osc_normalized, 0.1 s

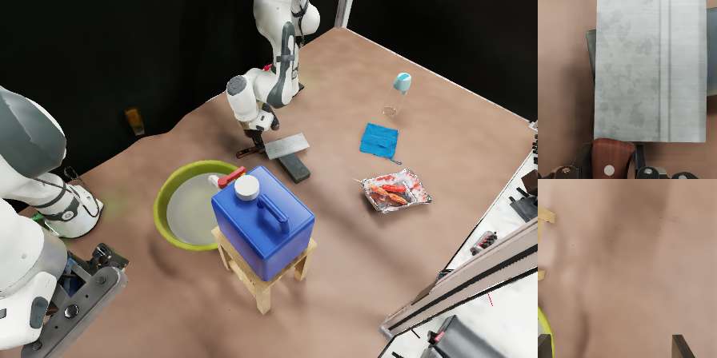R 561 -491 464, 2 2 -100, 18 -98 -1, 88. L 219 167 36, 7 19 -98, 93 -37 -1, 35. Camera 842 -366 1004, -41 39 -82, 68 73 0

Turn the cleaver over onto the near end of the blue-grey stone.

[0.000, 0.000, 0.000, 0.000, 0.000, 0.000, -1.00, 0.008, -0.008, 0.003, 0.000, 0.000, 0.000, 0.99]
